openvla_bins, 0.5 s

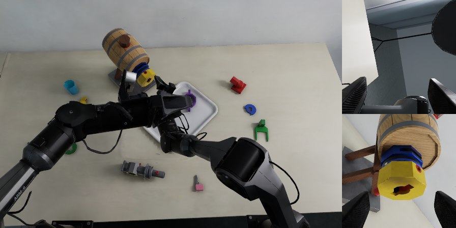R -68 -89 835, -34 -76 55, 61 -63 -49, 75. L 19 -15 548, 94 -14 29, 25 -25 -93, 72. Camera 857, 0 -44 -90

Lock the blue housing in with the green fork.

168 125 144 70 109 135 86 127 129 135 129 121 132 83
